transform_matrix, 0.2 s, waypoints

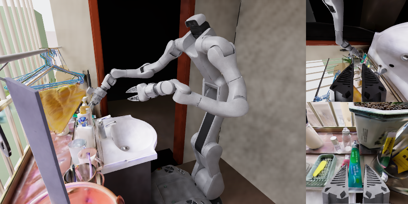R 734 -396 85, 65 6 -75, 6 -100 -3, 65. L 436 -66 302, 49 -81 -32, -13 30 -95, 33. Base. Camera 633 923 620, -32 -88 -34, -94 34 0
right matrix: 0.754 0.059 0.654 0.734 0.026 -0.998 0.060 -0.396 0.656 -0.029 -0.754 0.085; gripper: 0.065
left matrix: -0.860 -0.130 0.493 0.436 -0.508 0.300 -0.807 -0.066 -0.043 -0.945 -0.324 0.302; gripper: 0.033
base: 0.000 0.000 0.000

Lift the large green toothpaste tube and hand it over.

right matrix: 0.747 0.068 0.661 0.755 0.033 -0.997 0.066 -0.395 0.664 -0.027 -0.747 0.076; gripper: 0.067
left matrix: -0.860 -0.131 0.494 0.436 -0.509 0.299 -0.807 -0.066 -0.042 -0.945 -0.323 0.302; gripper: 0.034
